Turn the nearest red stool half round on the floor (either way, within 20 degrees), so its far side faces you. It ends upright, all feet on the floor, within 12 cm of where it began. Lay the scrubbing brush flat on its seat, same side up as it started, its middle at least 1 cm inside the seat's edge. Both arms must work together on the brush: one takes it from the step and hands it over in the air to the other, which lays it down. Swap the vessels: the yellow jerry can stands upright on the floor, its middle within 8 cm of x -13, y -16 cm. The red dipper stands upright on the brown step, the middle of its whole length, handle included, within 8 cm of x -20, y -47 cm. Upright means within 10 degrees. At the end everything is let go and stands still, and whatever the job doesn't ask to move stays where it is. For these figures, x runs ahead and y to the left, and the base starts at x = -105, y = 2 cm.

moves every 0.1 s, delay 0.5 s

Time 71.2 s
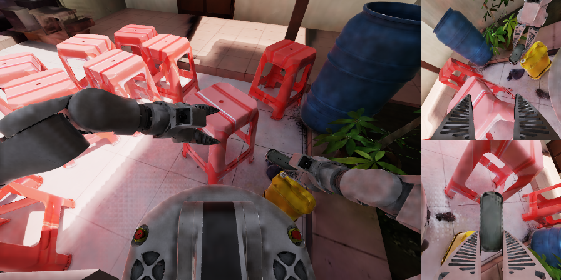C550 R575640337495576565547445569046e627561219 L508599347565559548502562422090e383552258 E500550

R453447533509480493490 L501500498
R463452529508484495490
R473459524507489498490
R486479511504494499490
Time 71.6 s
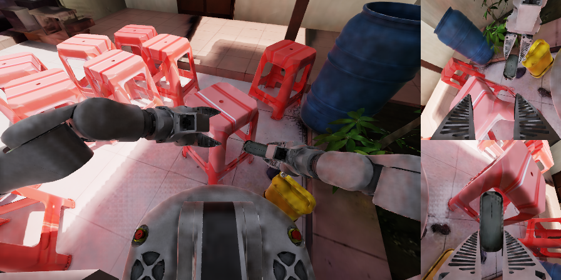C550 R554631346482572567524437574046e630560239 L509600346563558551502565424090e383554258 E500550

R494490506502498500490e497505501
R498497502e497506499
R497502499
R498501499
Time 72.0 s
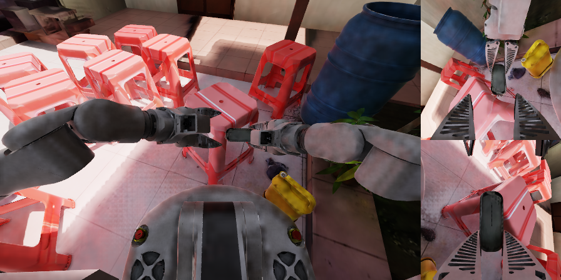C550 R538617355472569566500431572046e629561253 L509600345564558551502564424090e383554258 E500550

hold
R499498501
R500499501
hold
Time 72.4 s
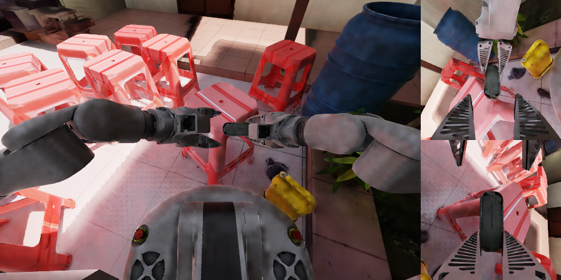C550 R536613357470568567498429571046e628562255 L509600345563558551502564424090e384554258 E500550

hold
hold
hold
L509508508500500501493
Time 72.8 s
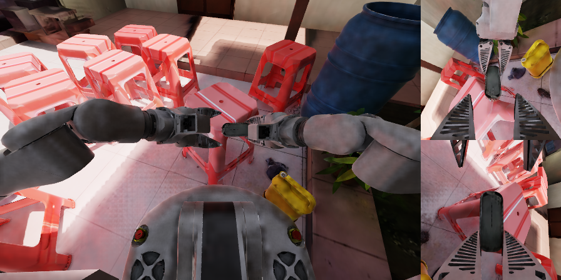C550 R536613357470568567498429571046e628562255 L509600345563558551502564424090e384555258 E500550

L518517515500500501493
L522513527502499500493
L525514529
L520510525
L515507520
L510505512
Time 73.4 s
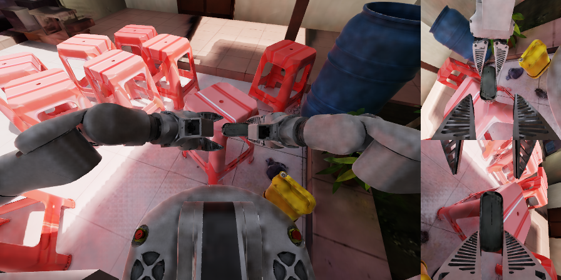C550 R536613357470568567498429571046e628562255 L512604345563560549501563422084e385557262 E500550

L507502508
L503500505501500500460
L501499503501500500460
L501499502501500500460
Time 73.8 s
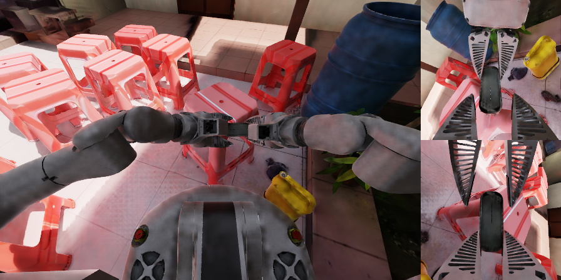C550 R536613357470568567498429571046e628562255 L520611353563559550501564423079e393565272 E500550

L501500501500500500460
L501500501500500500460
L500499501500500500460
hold
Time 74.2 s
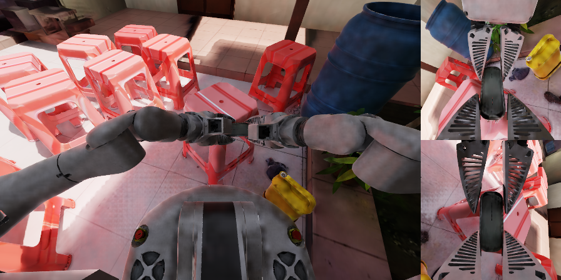C550 R536613357470568567498429571046e628562255 L523612356563559551501564423054e395567275 E500550

hold
hold
hold
R499500500500500500530
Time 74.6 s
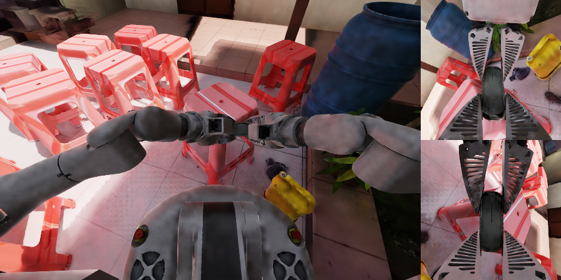C550 R536613357470568567498429571046e628562255 L523612356563559551501565424049e395567275 E500550

R499500500500500500530
R499500500500500500526
R501498501501500500505
hold
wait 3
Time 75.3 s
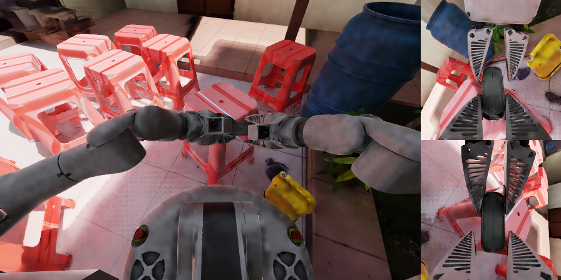C550 R536614357470568567498429571071e628562255 L523612356563559551502565424049e395566275 E500550

hold
R513495492 L496498504498497499490
R527488484499501500500 L492494508495494497490
R539508462495507499500e509482442 L491492515491490494490
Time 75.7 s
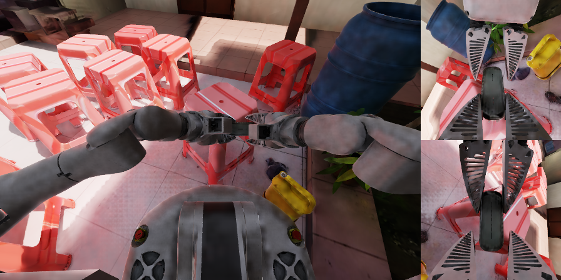C550 R536613357470568567498429570073e629560254 L523612356563559551502565424049e395567275 E500550

R544525443491512502500e496515417 L491494520489486492490
R552537428488518504500e488525399 L494498527488485492490
R564544417486524505500e483520385 L498499531488485492490
R575548411485529505500e478508374 L500498534488484492490
R578548407485531505500e471492370 L501498534488484491490
R574545408486530505500e464475373 L501497534489485491490
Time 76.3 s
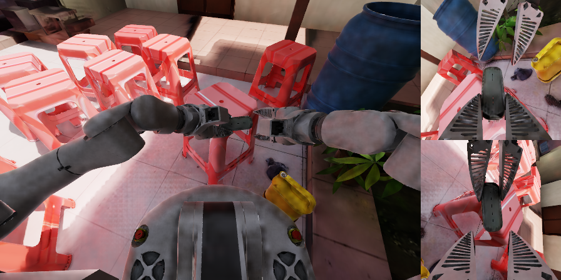C550 R542606355471565570500427568073e632553246 L519609361560560553514557419049e398568276 E500550

R565540414487527505500e456461383 L501498533489485491490
R550534423489523505496e451452402 L501498533488485491490
R541527434492520505500 L501500533489486490490
R523515461495511503500 L503500518492491496490e568529502
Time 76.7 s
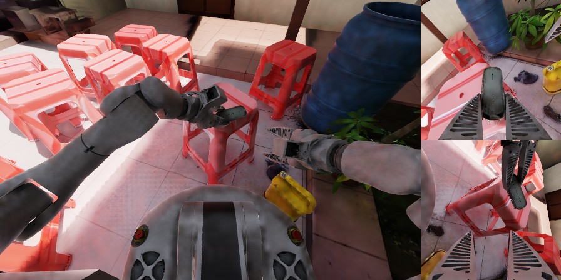C550 R554614338479569570517433572073e627559220 L517610374555564555538540416049e408575283 E500550

R524515462495511503500 L503501517491489497490e580525505
R529517454495515504500 L505503520486486494490e588516510
R535523441494518504500 L504512522485485493490e576509509
R534524439494518504500 L507520520486487492490e561503508
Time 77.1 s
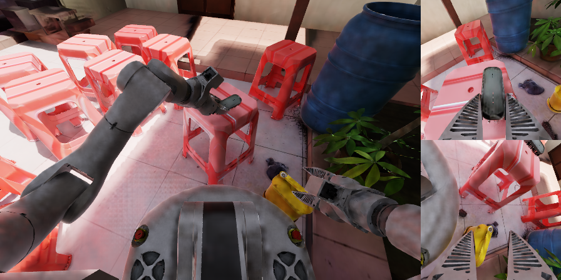C550 R575626309496577564545444569071e611547181 L516610388551565556559521422049e420579289 E500550

R532524438494518505500 L512522510491494494490e536503501
R530524438494518505500 L508518504497499498490
R528525438495518504495 L500514503
R526526439495518503495e458485496 L500512500
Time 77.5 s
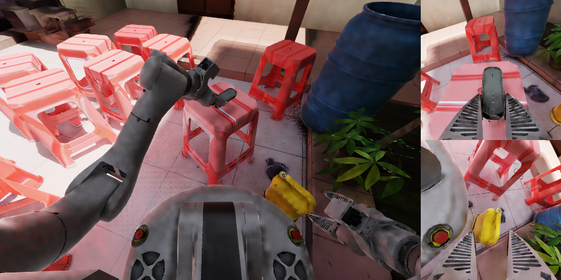C550 R585632292503580560561451563069e594531165 L512610398547568557569512429049e436584291 E500550

R522527439495518504500e460494497 L500509500
R519528441495519504500 L500507500
R516530440495519504500 L501505500
R513531442495518503500 L501504500
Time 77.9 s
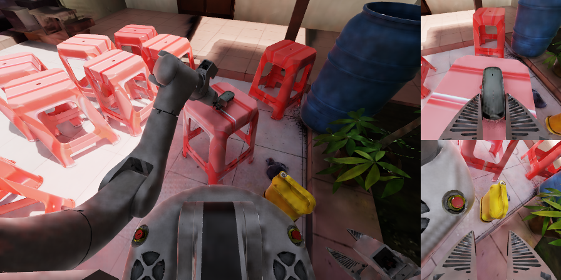C550 R596642269510584553578460549068e576516158 L513617402546571554576500435049e449586291 E500550

R509534444495518503500 L501503500501501500527
R505535446496518503500 L501502500501501500527
R501537448496517503500e478520501 L501500499500500500525e496499501
R498539449496517503500 L501499500500500500506e496498502
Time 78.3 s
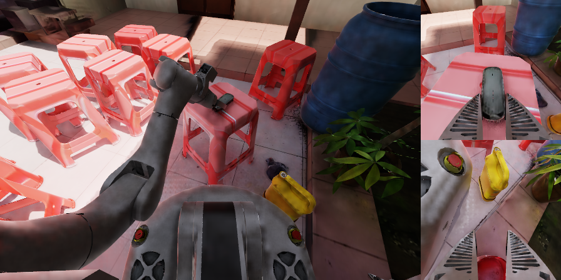C550 R603653245517589543590468530065e562513158 L513620403546571554576500435049e450587290 E500550

R497531462497513502495 L493484495
R497523474498509501495 L490469489502500499500
R498512488499505501500 L480460482508499494500
R499505497e509500498 L474459474513499490500
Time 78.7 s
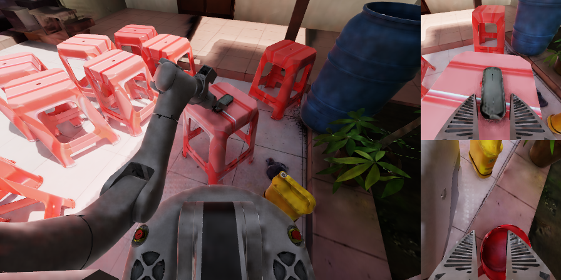C550 R605666221522592532596474509065e554517158 L513622402546570554576500435072e450587289 E500550

Re512497498 L480475472511501491500
R500501497 L490487476508502493500e488519460
R500501496 L498495486504501496500e491509479
R500501496 L499502494
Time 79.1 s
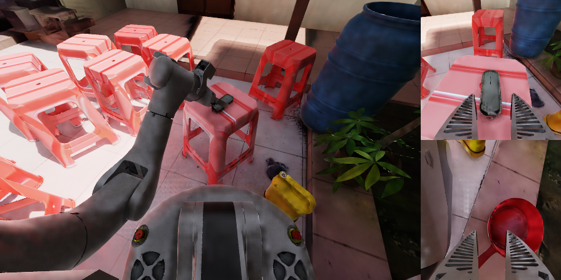C550 R604677207524594524597477494060e549523159 L511613400548568556576500435075e446588288 E500550

R500501497 L502502498
L502501499
L502500499
L502500499
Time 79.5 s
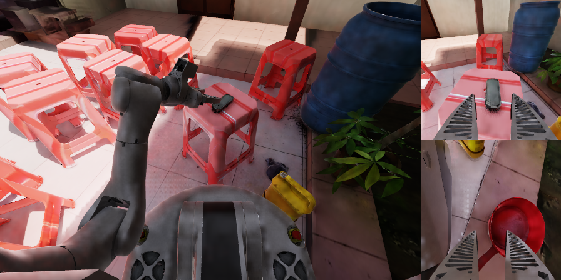C550 R604678208524594524597477493060e551523158 L503602392555553565576500435075e440596274 E500550

L502500499
hold
hold
hold
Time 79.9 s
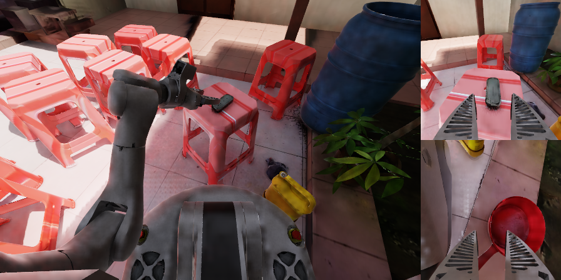C550 R604678207524594524597477493060e551523158 L503602391555552565576500435075e440597272 E500550

R502514504501500500492
R505529507501500500492
R504528513
R506528515
R508532514
R507522512
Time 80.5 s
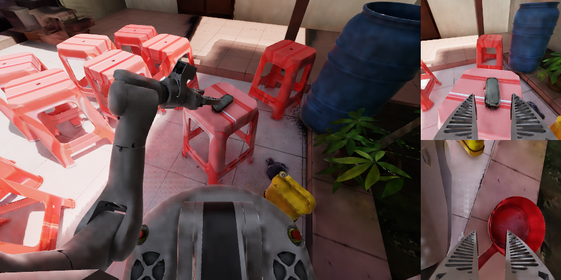C550 R604679206524594523597477493058e551524158 L503602391555552565576500435075e439597272 E500550

R507517512
R507519510
R507519510
R506516510
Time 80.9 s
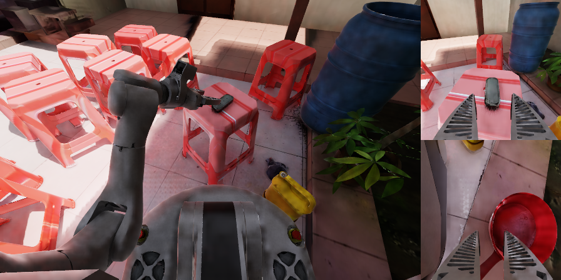C550 R605690208524594524597478493051e553535159 L503602391555552565576500435075e439597272 E500550

R504508508501500500460
R503502506501500500460
R502500504500500500468
R501500504500500500491
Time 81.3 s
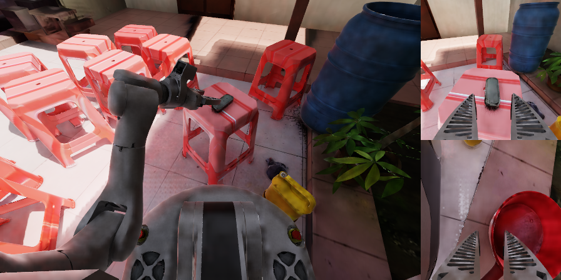C550 R607698211524594524597478492051e555543160 L503602391555552565576500435075e439597272 E500550

R501500504500500500491
R501500504501500500491
R501498503
R501497503
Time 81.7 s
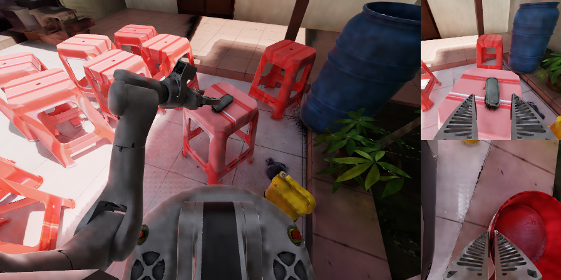C550 R608701212524594524597477492009e556547161 L503602391555552565576500435075e439597272 E500550

R501485503
R501473503
R503480500
R503492498
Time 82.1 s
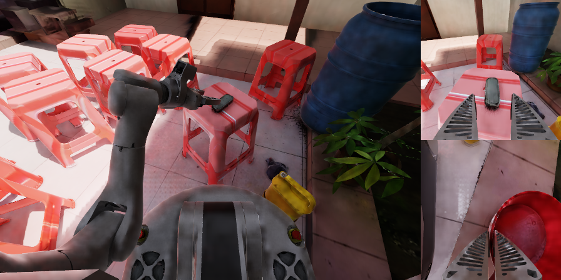C550 R608701212524594524597478493009e556546161 L503602391555552565576500435075e439597272 E500550

R503498500
R503498502
R503498502
R503498502
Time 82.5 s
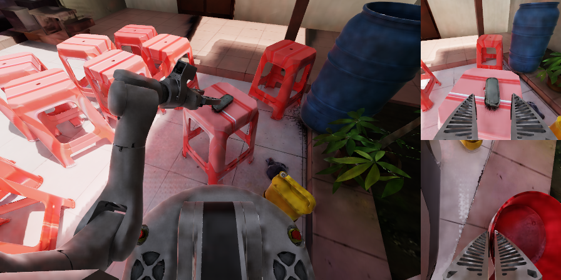C550 R608696213523594525597478492009e556543160 L503602391555552565576500435075e439597272 E500550

R502499501
hold
hold
R506498511498498500491
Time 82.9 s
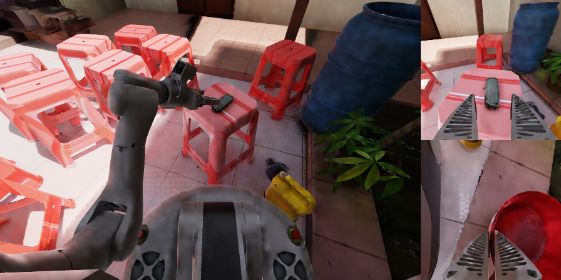C550 R608695213523594524597478492009e556541160 L503602391555552565576500435075e439597272 E500550

R512497522495497500491
R518499543497493500491
R521501557500489500491
R525501563501488500491
R525500564501488500491
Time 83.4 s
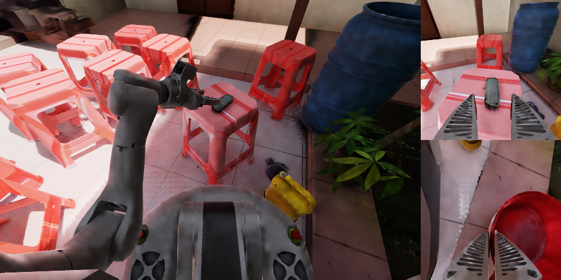C550 R609694213523594523597478493009e557542160 L503602391555552565576500435075e439597272 E500550

R525500564501487500491
R525500564501487500491
R527501562501488500491
R527500562501488500491
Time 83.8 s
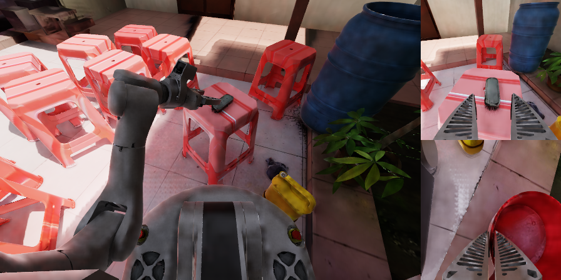C550 R617694228521595522597477504009e567550162 L503602391555552565576500435075e439597272 E500550

R527499562501487500491
R528499562501487500491
R525498556501489499491
R521498549501491499491
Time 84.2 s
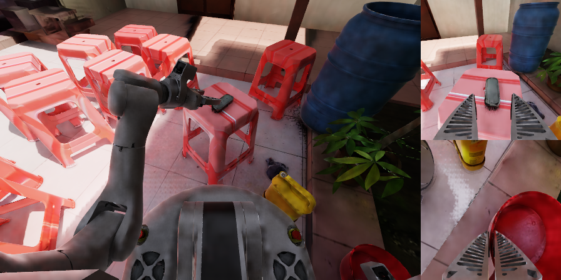C550 R627694250517595525595478520009e584561170 L503602391555552565576500435075e439597272 E500550

R514503534501494500491
R509507525501496500491
R504510515
R502509511
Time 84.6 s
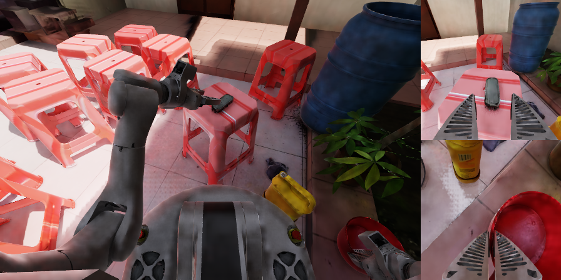C550 R638694271512596527591479536009e599568183 L503602391555552565576500435075e439597272 E500550

R502507508
R502505506
R502504506
R501503505
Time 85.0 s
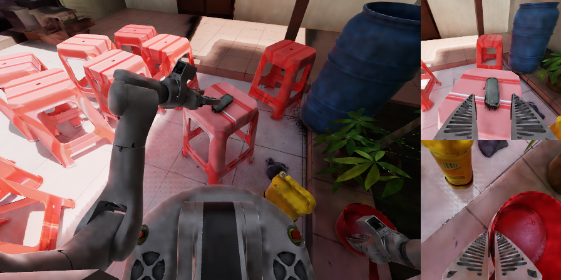C550 R643696282510596528588478542009e606571192 L503602391555552565576500435075e439597272 E500550

R501501505
R500500504
R500500504
R500500504
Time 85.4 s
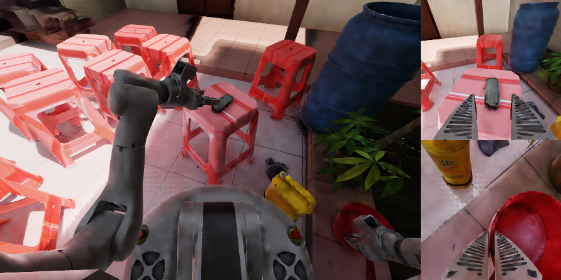C550 R643700283510595528588479542009e606573194 L503602391555552565576500435075e439597272 E500550

R500500503
hold
hold
hold
hold
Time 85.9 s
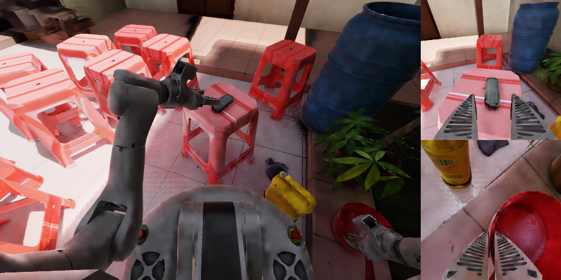C550 R644700284510595528588478542009e606574194 L503602391555552565576500435075e439597272 E500550

hold
R500500500500499500533
R500500500500499500533
R499500499500500500526
R499501497500501500506
R499501497
R499501497
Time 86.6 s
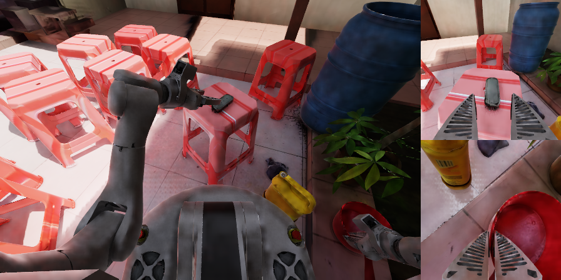C550 R644700284510595529588478543012e606574194 L503602391555552565576500435075e439597272 E500550

R499501498
R499500498
R497480492
R496460487
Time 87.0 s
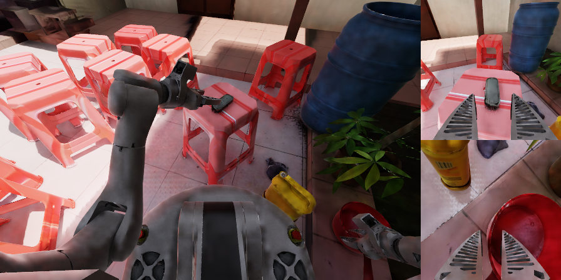C550 R644700285510595530587477543041e606574194 L503602391555552565576500435075e439597272 E500550

R490455477499499501514
R487457471498499501514
R486459467498500501523
R485460465499500501517
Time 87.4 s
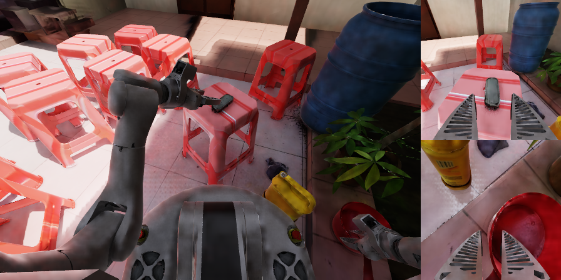C550 R644698285511595530588477542041e606573193 L503602391555552565576500435075e439597272 E500550

R490478476499500501510
R494495488
R498499499
hold
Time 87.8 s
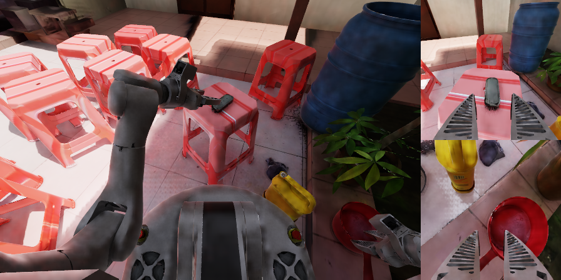C550 R641679279511595530587477543056e606562183 L503602391555552565576500435075e439597272 E500550

hold
R498500501
hold
hold
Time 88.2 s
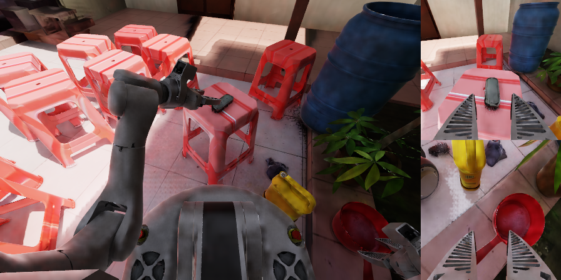C550 R639672271510595529587478543069e603554176 L503602391555552565576500435075e439597272 E500550

hold
hold
hold
hold
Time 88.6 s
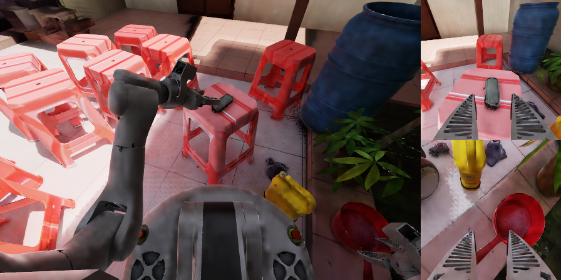C550 R639672271510595529587478543069e603554176 L503602391555552565576500435075e439597272 E500550

hold
hold
hold
hold
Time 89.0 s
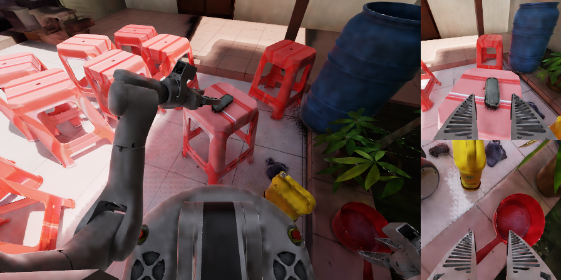C550 R638671271510595529587478543069e603554176 L503602391555552565576500435075e439597272 E500550

hold
hold
hold
hold
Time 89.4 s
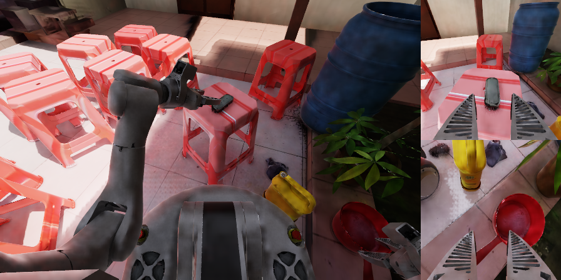C550 R638671271510595529587478543069e603554176 L503602391555552565576500435075e439597272 E500550

done
